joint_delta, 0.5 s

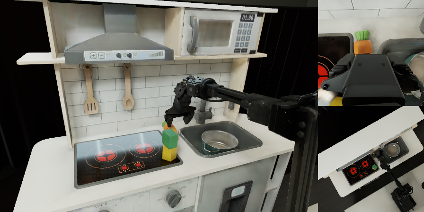R joints 0 9 -2 -5 58 7, 405 -9 62, 43 -6 -90, -9 -100 3, 51. Camera -99 290 356, 84 -39 -39, -41 -91 3

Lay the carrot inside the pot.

R512555513528445472501
